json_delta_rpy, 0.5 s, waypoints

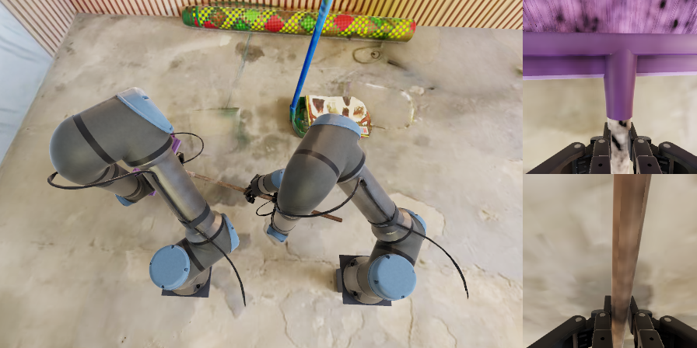R 355 131 72, 12 47 -87, -97 25 1, 20. L 439 443 84, 14 -4 -99, 95 -26 15, 19. Camera -43 51 1183, 40 2 -92, 4 -100 0

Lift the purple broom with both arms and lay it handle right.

{"right": {"position": {"x": 24.4, "y": -2.9, "z": -12.1}, "rotation": {"roll": 0.1, "pitch": 0.4, "yaw": 5.8}, "grip": 0.00}, "left": {"position": {"x": -9.8, "y": 4.2, "z": -12.1}, "rotation": {"roll": 0.0, "pitch": 0.0, "yaw": 6.2}, "grip": 0.00}}
